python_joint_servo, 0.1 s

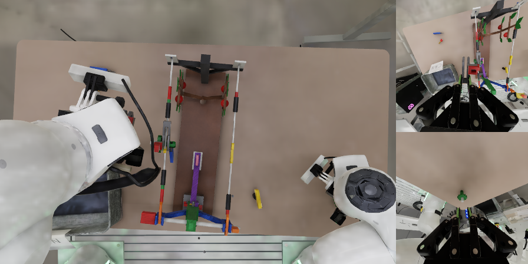R joints 16 -29 2 -151 -15 100 -27, 280 -394 124, -26 -37 -89, 80 -60 2, 25. L joints -38 -10 7 -99 2 93 -15, 446 148 364, 8 -3 -100, -24 -97 1, 17. Camera 455 -8 852, 2 2 -100, -1 -100 -2
right.servo_j([0.284, -0.511, 0.030, -2.636, -0.270, 1.742, -0.477])
right.gripper.move(0.025)
left.servo_j([-0.665, -0.180, 0.127, -1.728, 0.043, 1.628, -0.261])
left.gripper.move(0.017)

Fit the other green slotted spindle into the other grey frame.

right.servo_j([0.293, -0.481, 0.045, -2.663, -0.294, 1.757, -0.483])
left.servo_j([-0.691, -0.150, 0.089, -1.729, 0.033, 1.652, -0.340])
left.gripper.move(0.000)
